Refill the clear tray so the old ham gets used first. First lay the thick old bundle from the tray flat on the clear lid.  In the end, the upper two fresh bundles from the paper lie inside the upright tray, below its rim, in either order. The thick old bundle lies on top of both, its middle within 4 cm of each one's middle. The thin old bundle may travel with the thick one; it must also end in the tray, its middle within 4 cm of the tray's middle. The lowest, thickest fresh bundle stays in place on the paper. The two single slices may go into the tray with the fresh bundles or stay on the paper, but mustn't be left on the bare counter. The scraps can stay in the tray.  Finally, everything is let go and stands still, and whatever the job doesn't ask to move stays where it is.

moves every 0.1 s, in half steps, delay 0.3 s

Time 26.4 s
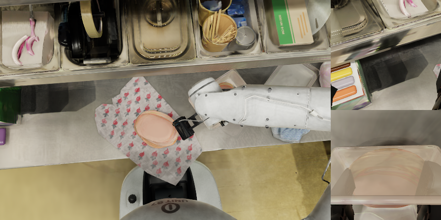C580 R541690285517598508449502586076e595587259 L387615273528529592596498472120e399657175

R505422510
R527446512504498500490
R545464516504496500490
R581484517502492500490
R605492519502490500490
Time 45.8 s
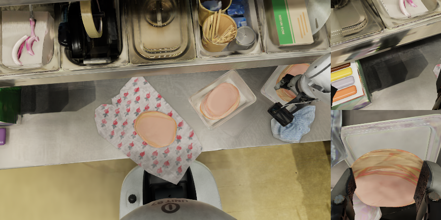C580 R608680299515598511432502573068e607563234 L387615273528529592596498472120e399657175

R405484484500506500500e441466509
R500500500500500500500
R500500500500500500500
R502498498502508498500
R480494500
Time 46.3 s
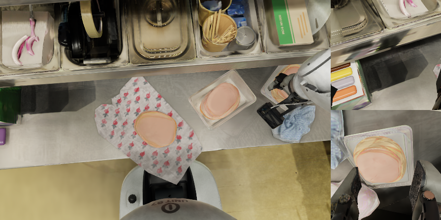C580 R596671295514598512435500576061e601554230 L387615273528529592596498472120e399657175

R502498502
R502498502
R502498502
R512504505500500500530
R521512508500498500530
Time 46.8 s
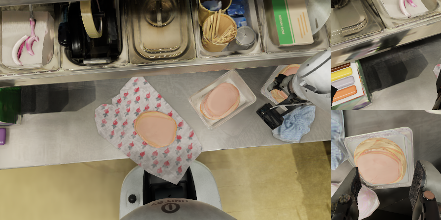C580 R596671295515598512436500577061e601555230 L387615273528529592596498472120e399657175

R545530514500494500521
R565546517498492500505e512526525
R561560511498494500500e511532533
R548568506
R524566500
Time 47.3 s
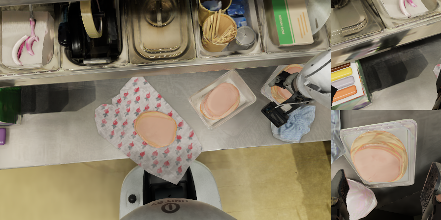C580 R601674298514598513433500574090e603557232 L387615273528529592596498472120e399657175

R512558499498500498500
R502542498
R498530496
R500516498500500502469
R500508500500500502469e510508499
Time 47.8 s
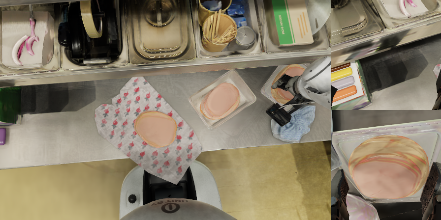C580 R609688300515598513431501572091e605565239 L387615273528529592596498472120e399657175

R500502500500500500479
R500502498500500500485
R500502498500500500486
R500502498500502500486
hold
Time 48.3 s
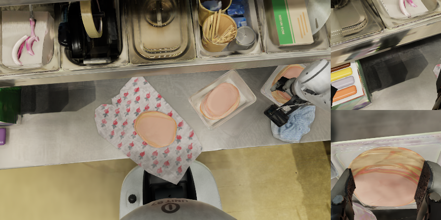C580 R609691300515598513431501572075e606567240 L387615273528529592596498472120e399657175

hold
hold
hold
R500488498
R500476496498500502490
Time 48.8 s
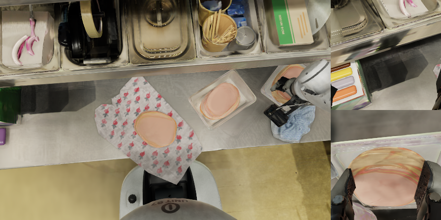C580 R609691300515598514431501572075e606566240 L387615273528529592596498472120e399657175

R500442496
R502416496
R494414496
R489424491
R461448489502502500490
R437464489502506498490
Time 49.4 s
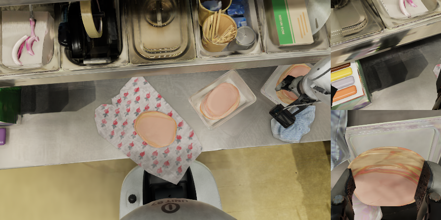C580 R608680297514598512431501573075e605561234 L387615273528529592596498472120e399657175

R403482486500508498490
R381490484500508500490
R369498481500508500490
R369500479500510498490e409476527
R369500479500508498490e398478526
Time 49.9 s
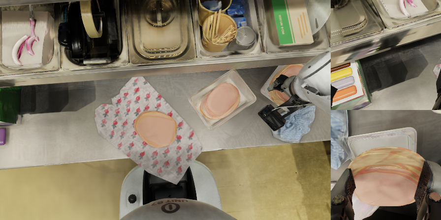C580 R593671293515598511436501577075e599554230 L387615273528529592596498472120e399657175

R371498479500508496490
R379498480500508498490
R387500485500506498490
R410500491502506498490
R426498492502504498490e451504506
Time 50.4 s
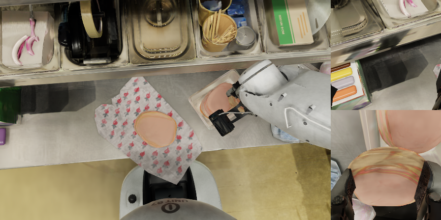C580 R561671287515598509446501584075e578549235 L387615273528529592596498472120e399657175

R454498496e473504506
R468500497
R488500501
R494498501
hold
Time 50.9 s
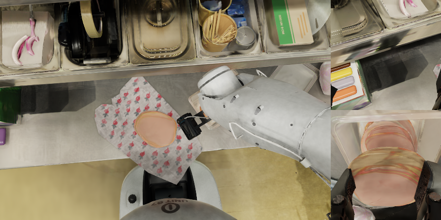C580 R542671284516598508450501586075e564549236 L387615273528529592596498472120e399657175

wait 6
R500510502500502498490
R500522504
R502548502
R504566500500502498490
R504562496
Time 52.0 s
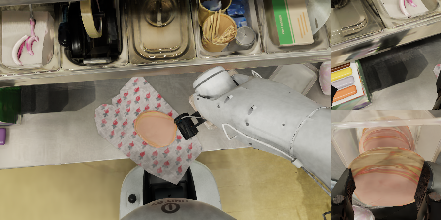C580 R541672285517598509450501586075e561550237 L387615273528529592596498472120e399657175

R502552496
R504536498e506524527
R504528498e508520523
R500516498500500502520
R498506498500500500520
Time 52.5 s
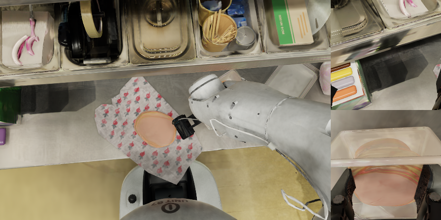C580 R541684285518598509450501587075e558556244 L387615273528529592596498472120e399657175

R500502498500500500515
hold
hold
hold
hold
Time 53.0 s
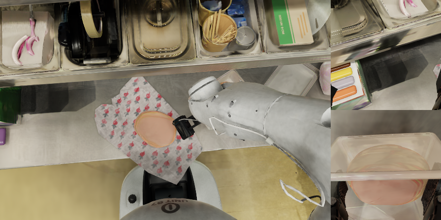C580 R541686285518598510450501587093e559557246 L387615273528529592596498472120e399657175

R500490498
R500476498
R498446498
R498426498500500502500
R487422489500500504522e530460454
R476426478502500502522e522464454
R466440471502500502514
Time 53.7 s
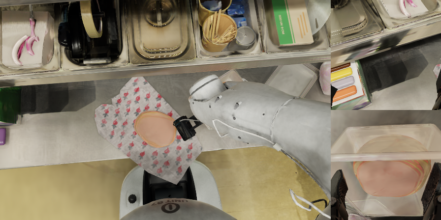C580 R541680284518598508450502587093e560554243 L387615273528529592596498472120e399657175

R464452469
R478468476
R487478485
R495488494
R498496500
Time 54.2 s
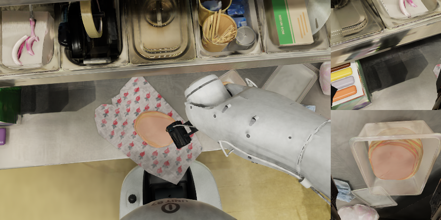C580 R535666278516598508451501587114e563546233 L387615273528529592596498472120e399657175

hold
hold
hold
hold
hold
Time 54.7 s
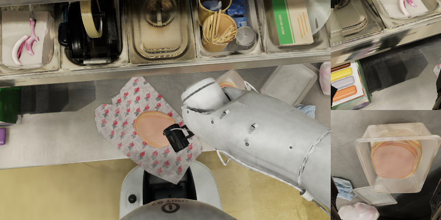C580 R534664276516598508451501587114e562545230 L387615273528529592596498472120e399657175

hold
hold
hold
hold
hold
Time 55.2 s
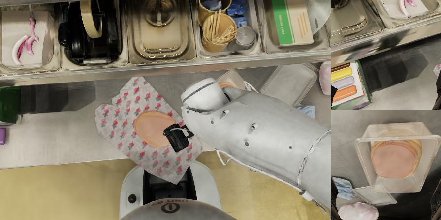C580 R534664276517598509450501587114e562545230 L387615273528529592596498472120e399657175

hold
hold
hold
hold
hold
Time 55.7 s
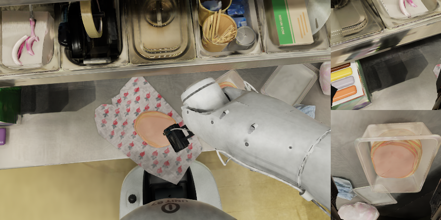C580 R534664276517598509450501587114e562545230 L387615273528529592596498472120e399657175

done
